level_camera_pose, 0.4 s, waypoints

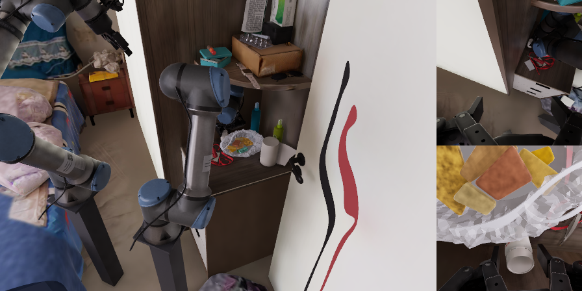R 36 904 1244, -14 96 23, -85 0 -52, 52. L -356 393 1065, 36 87 34, 69 0 -73, 88. Camera 957, 0 62 78, 100 0 0
R509726561486596523415500448052 L411598516536587534569500427088

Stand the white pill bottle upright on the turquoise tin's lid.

R509728561486596523415500448012 L411598516536587534569500427087
